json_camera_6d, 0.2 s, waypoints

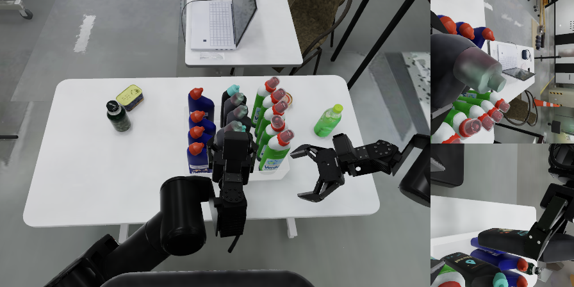R 197 86 682, -85 27 45, -3 -88 47, 104. L 42 -5 646, 8 -59 80, 100 9 -3, 77. Camera 851, 2 -47 -88
{"right": {"position": [0.197, 0.086, 0.682], "rotation": [-0.525, -0.382, -0.761, -0.031, -0.884, 0.466], "gripper": 0.104}, "left": {"position": [0.042, -0.005, 0.646], "rotation": [0.057, -0.799, -0.599, 0.995, 0.091, -0.026], "gripper": 0.077}}

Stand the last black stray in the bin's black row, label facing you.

{"right": {"position": [0.197, 0.086, 0.682], "rotation": [-0.525, -0.382, -0.761, -0.030, -0.885, 0.465], "gripper": 0.103}, "left": {"position": [0.067, -0.014, 0.651], "rotation": [0.065, -0.798, -0.600, 0.994, 0.103, -0.030], "gripper": 0.036}}
